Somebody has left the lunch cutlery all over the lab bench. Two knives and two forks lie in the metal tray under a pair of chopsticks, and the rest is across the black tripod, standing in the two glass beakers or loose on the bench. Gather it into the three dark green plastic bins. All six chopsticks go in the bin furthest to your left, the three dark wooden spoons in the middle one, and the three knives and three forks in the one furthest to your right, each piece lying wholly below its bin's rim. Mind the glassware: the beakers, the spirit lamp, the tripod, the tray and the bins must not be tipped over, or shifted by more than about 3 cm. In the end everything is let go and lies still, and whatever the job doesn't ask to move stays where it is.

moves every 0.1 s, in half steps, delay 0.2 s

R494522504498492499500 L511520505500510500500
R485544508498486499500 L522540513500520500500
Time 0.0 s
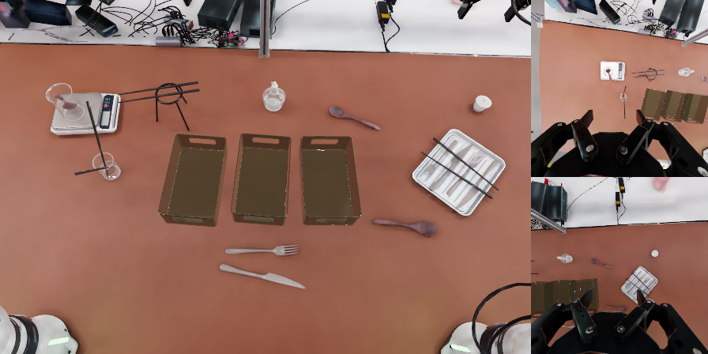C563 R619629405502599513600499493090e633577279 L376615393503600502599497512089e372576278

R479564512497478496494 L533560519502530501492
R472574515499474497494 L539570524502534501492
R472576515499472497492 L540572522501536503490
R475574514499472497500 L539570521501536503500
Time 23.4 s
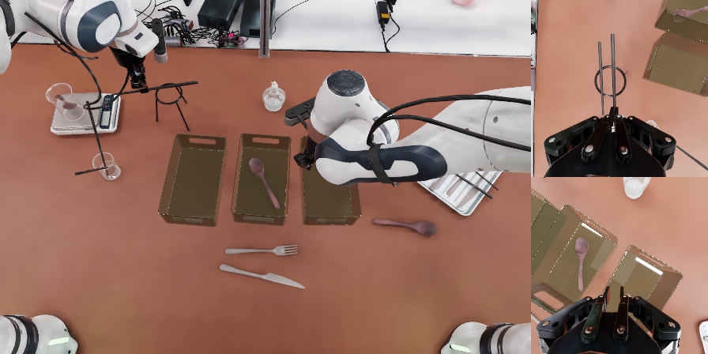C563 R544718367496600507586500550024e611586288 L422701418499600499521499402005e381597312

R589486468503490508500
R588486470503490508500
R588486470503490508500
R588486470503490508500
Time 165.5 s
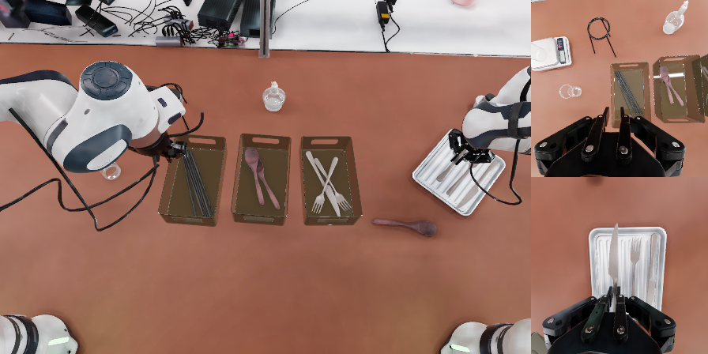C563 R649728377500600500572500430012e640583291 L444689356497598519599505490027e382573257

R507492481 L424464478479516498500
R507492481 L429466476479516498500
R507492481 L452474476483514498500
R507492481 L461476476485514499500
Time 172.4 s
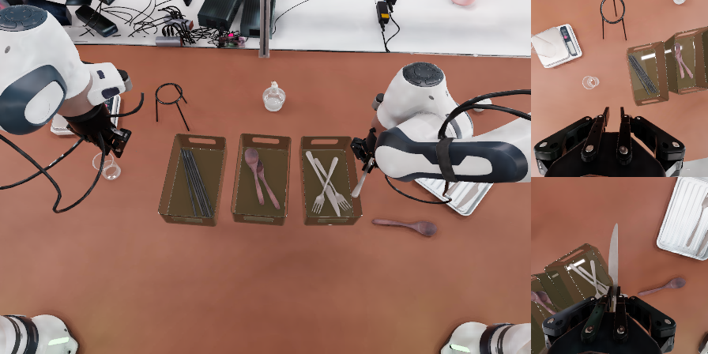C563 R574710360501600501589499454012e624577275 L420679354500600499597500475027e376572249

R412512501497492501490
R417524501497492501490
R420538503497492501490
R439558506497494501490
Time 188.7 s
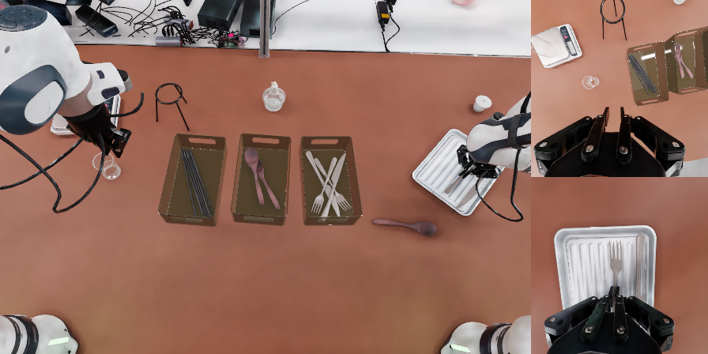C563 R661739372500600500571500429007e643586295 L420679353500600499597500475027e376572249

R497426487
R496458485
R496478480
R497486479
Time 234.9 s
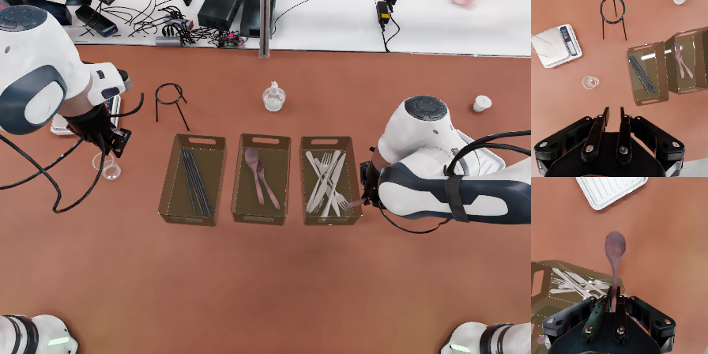C563 R571713339500600494535495407012e626574265 L420679354500600500597500475027e376572249

R404512528498456504490
R402514527498456504490
R404514528498456504490
R402514527499456502490
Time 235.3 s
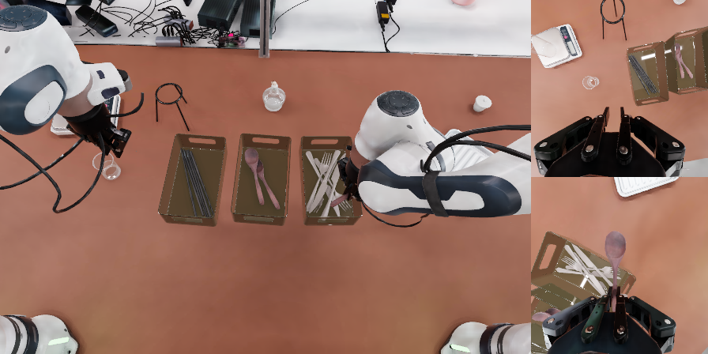C563 R560713343500600496553496415012e621576270 L420679354500600500597500475027e376572249

R403514525497456501490
R401514525497456501490
R401514525496456503490
R400516526498456504490
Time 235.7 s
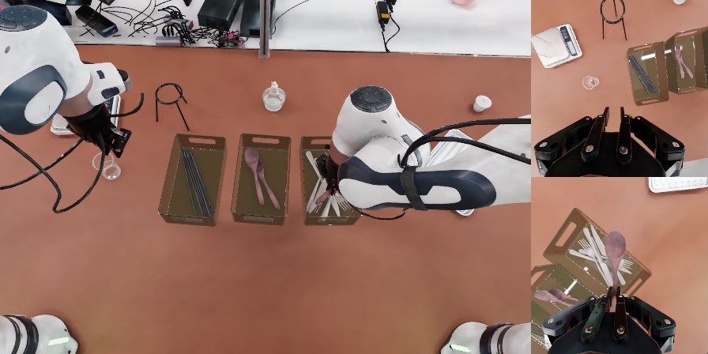C563 R549712346501600497569497428012e617579276 L420679354500600500597500475027e376572249

R401516525498456504490
R401516525499456502490
R399516524497456501490
R397516523497456501490
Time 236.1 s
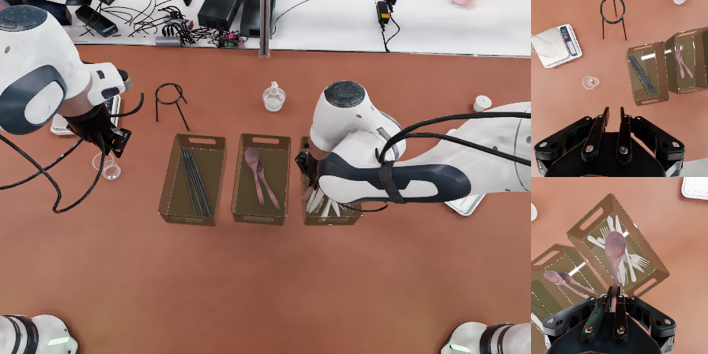C563 R538713349501600499582499443012e612583281 L420679354500600500597500475027e376572249

R397516523497456501490
R397518523497456501490
R397518523497456501490
R397518523496456503490
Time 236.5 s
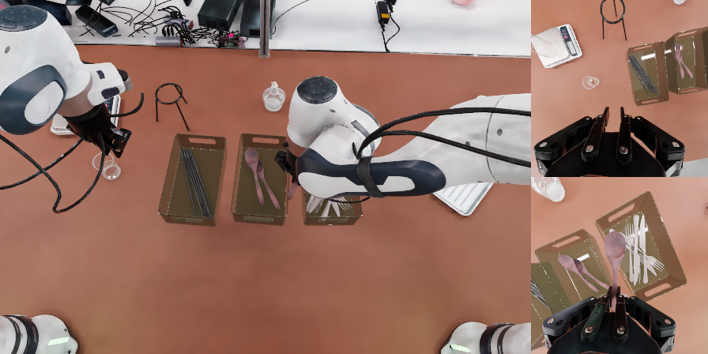C563 R526712353501600500592499460012e607587286 L420679354500600500597500475027e376572249

R400524522496458503490
R403530521497458501490
R413550517497464501490
R422566513497468501490
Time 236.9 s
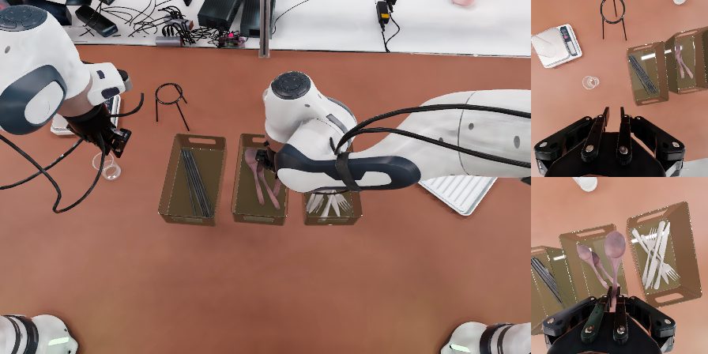C563 R516713356501600502598499479012e601593291 L420679354500600500597500475027e376572249

R441582507495478502490
R456588503495486502490
R465570503496490503490
R467564504497492505490
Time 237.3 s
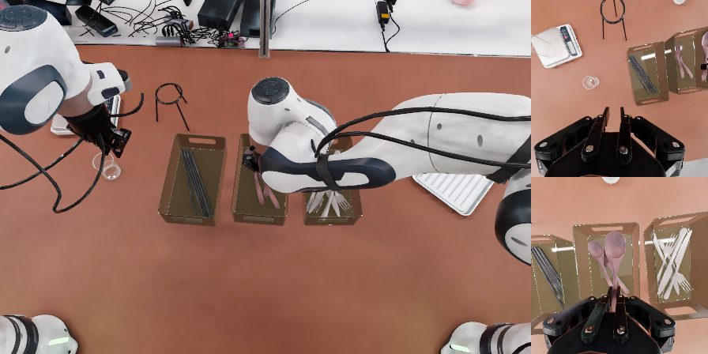C563 R510721357503600501599498489012e597600295 L420679354500600500597500475027e376572249

R468556502499492506490
R470552501500494504490
R473548500500494504490
R475544501500494504490
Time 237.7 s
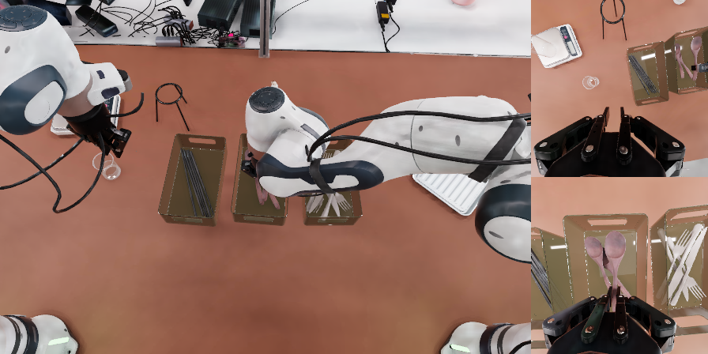C563 R509728358502600500600498490012e595604298 L420679354500600500597500475027e376572249

R475540501500496504490
R475538501500496504490
R475536501500496504490
R473536500500496504490
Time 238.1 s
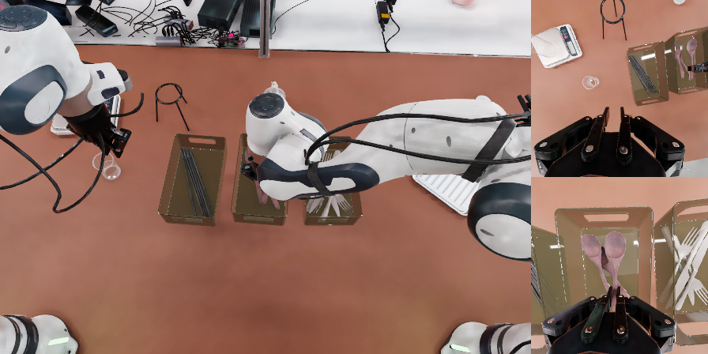C563 R509732358502600500600498491012e594606299 L420679354500600500597500475027e376572249

R473536500500496504490
R475532501
R475526501
R475522501
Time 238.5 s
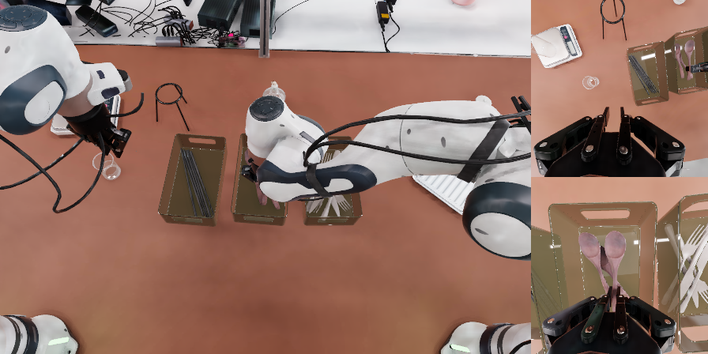C563 R509734358502600500600498491012e593607300 L420679354500600500597500475027e376572249

R475518501
R476518499
R476518499
R480518499
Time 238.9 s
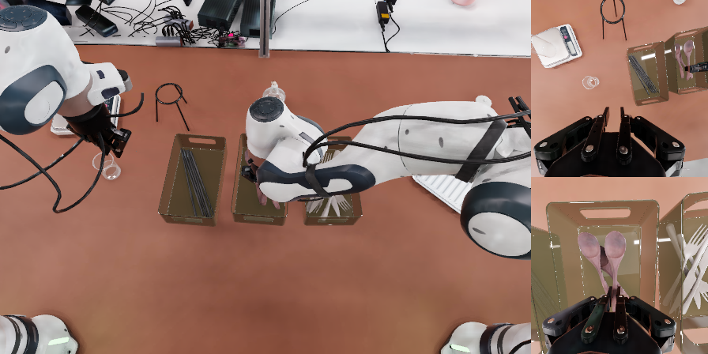C563 R508735358502600500600498491012e593607300 L420679354500600500597500475027e376572249

R484516501
R486514502
R487512500
R487510498
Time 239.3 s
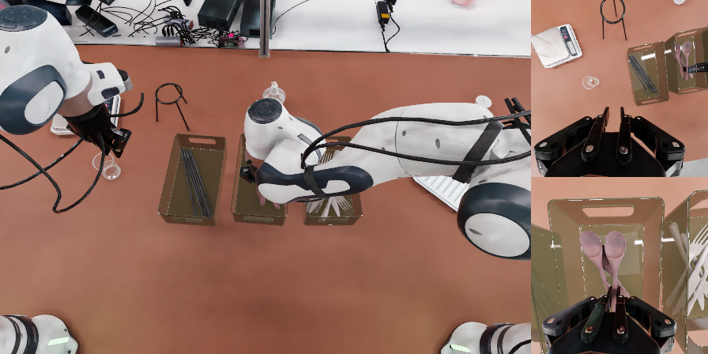C563 R507736358501600500600499491012e592608300 L420679354500600500597500475027e376572249

R490508497
R494504499
R494502499
R496502500
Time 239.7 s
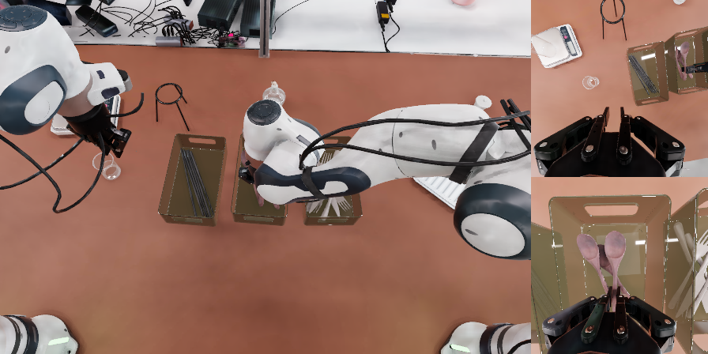C563 R506737358501600500600499492012e592609300 L420679354500600500597500475027e376572249

R496502498
R496504498
R495504497
R495504497
R495502497
R497502496
R497502496
R497502496
R497502496
R497502496
R497502496500498500514
R497502496500498500513
R496502498500500500513
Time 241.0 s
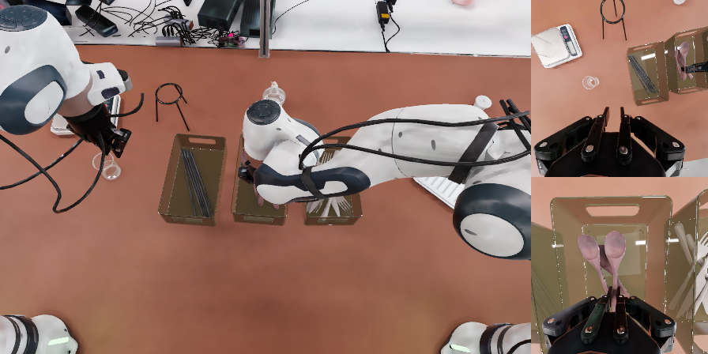C563 R506737358501600501600499492012e591609300 L420679354500600500597500475027e376572249

hold
hold
hold
hold
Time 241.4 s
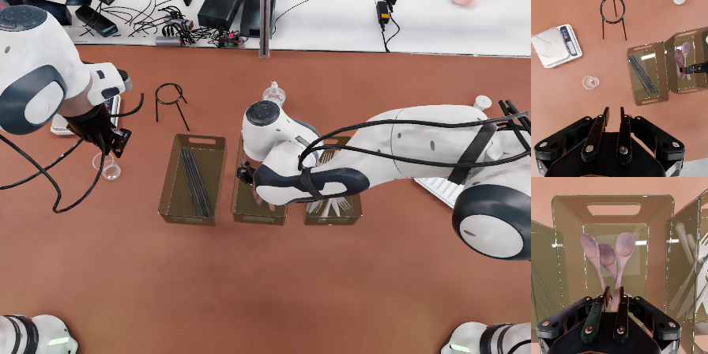C563 R506737358501600501600499493025e591609300 L420679354500600500597500475027e376572249

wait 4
R501478498
R501456498
R502436496
R506420492
R512410486
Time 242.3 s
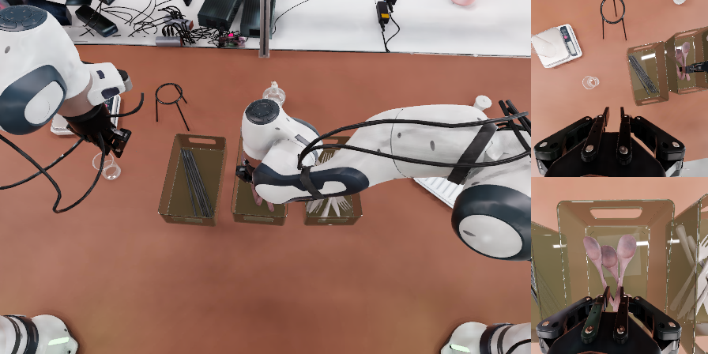C563 R504734359500600502600501492025e591608300 L420679354500600500597500475027e376572249

R514406480
R517408475495498497505
R521412470495498497505
R526416466495498497512
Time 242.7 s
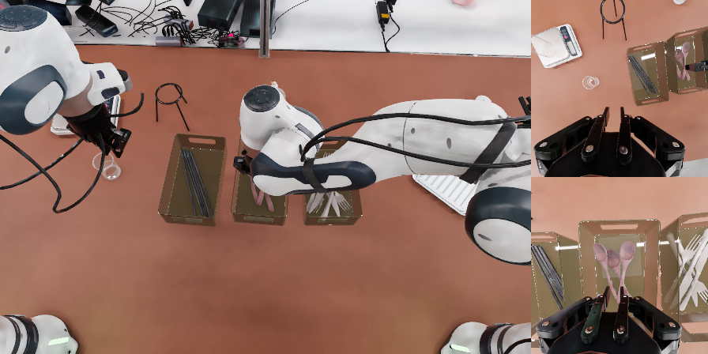C563 R504723360499600503600501492025e593604297 L420679354500600500597500475027e376572249

R530418461495498497507
R536420455495498497515
R542422452495498497508
R546422447496498496515
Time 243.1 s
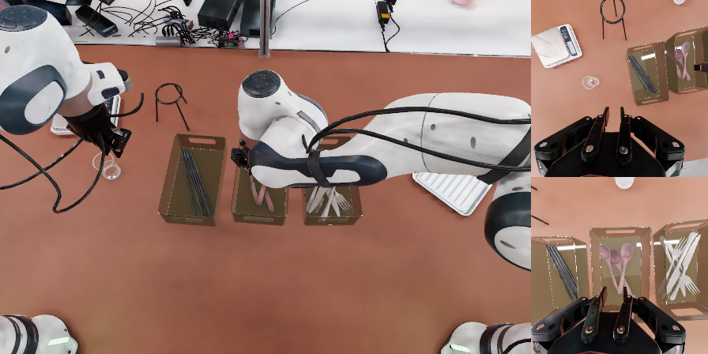C563 R503712358499600502600501491039e596599294 L420679354500600500597500475027e376572249

R548424448496498496508
R549424446496498496515
R549424446495498497508
R548426448495498497515
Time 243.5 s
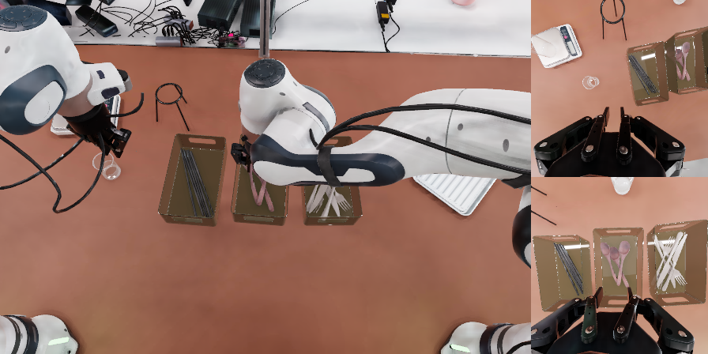C563 R505702354499600502600501491055e599593289 L420679353500600500597500475027e376572249

R548426448496498498508
R544448457497498496506
R540468464
R537486471496498496500
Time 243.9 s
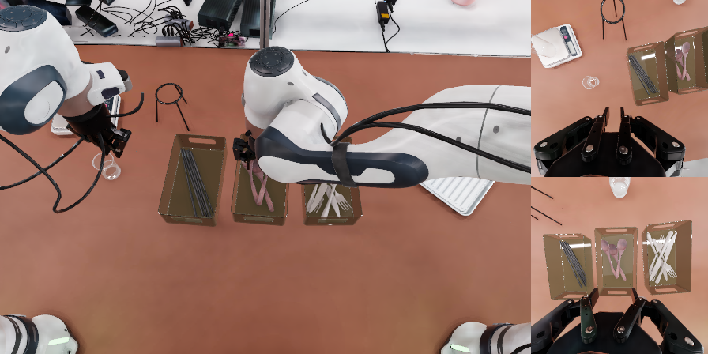C563 R507691350499600502600501491071e603588285 L420679353500600500597500475027e376572249

R532496476496498496500
R529498478
R528496480
R525496481
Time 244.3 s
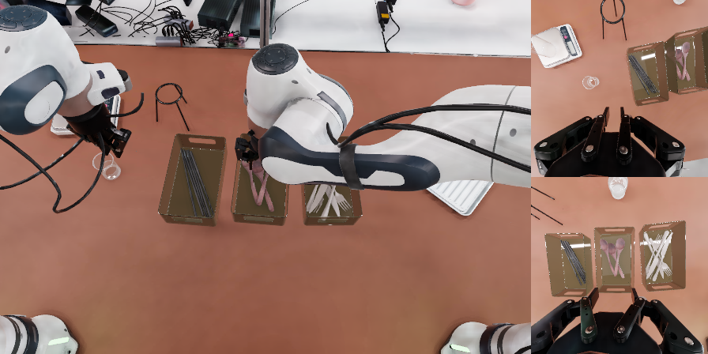C563 R509690349500600502600501492071e604587283 L420679353500600500597500475027e376572249

R525494481
R525494481
R525494481
R525494481
R525494481
R522494482
R518494487
R511496492
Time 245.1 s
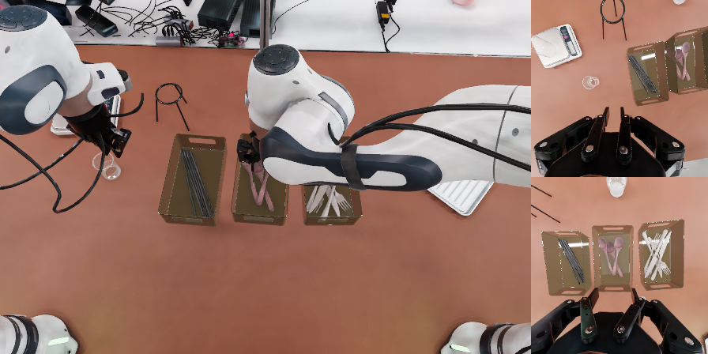C563 R511690348501600501600499492071e605586283 L420679353500600500597500475027e376572249

R505498494
R504500497
hold
hold
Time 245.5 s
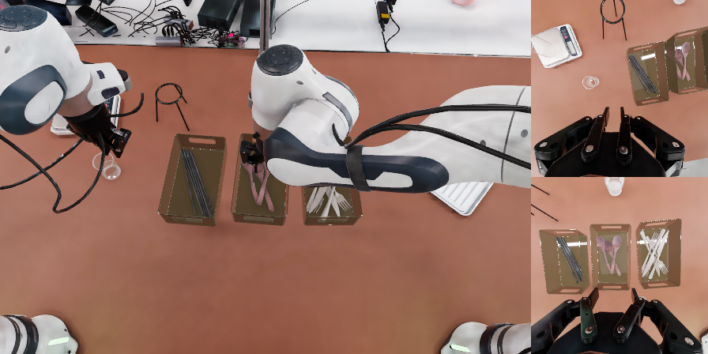C563 R512690347501600500600499492071e606585282 L420679353500600500597500475027e376572249

hold
hold
hold
hold
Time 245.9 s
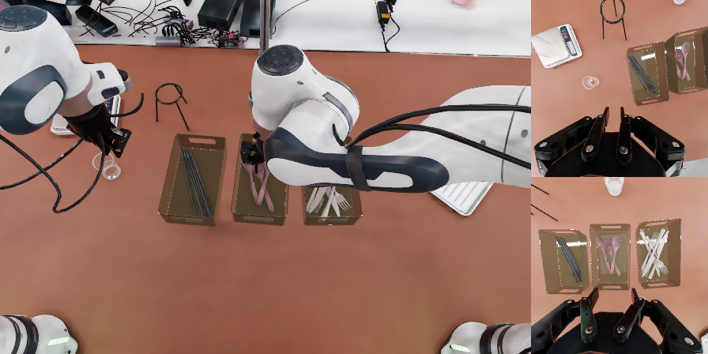C563 R512690347501600500600499492071e606585282 L420679353500600500597500475027e376572249

hold
hold
hold
hold
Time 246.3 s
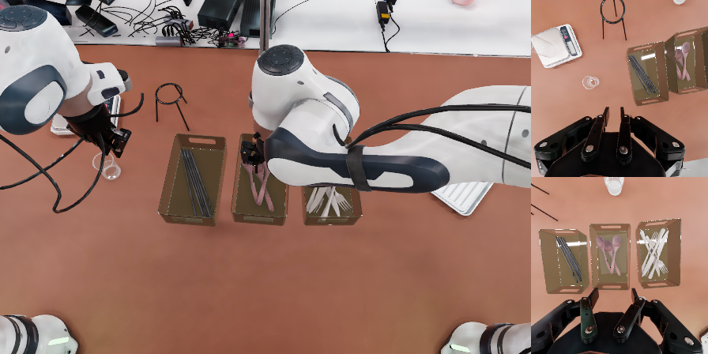C563 R512690347501600500600499492071e606585282 L420679353500600500597500475027e376572249

hold
hold
hold
hold
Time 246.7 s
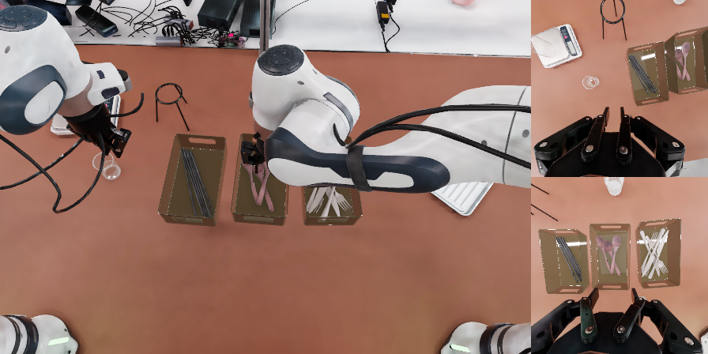C563 R512690347501600500600499492071e606585282 L420679353500600500597500475027e376572249

done
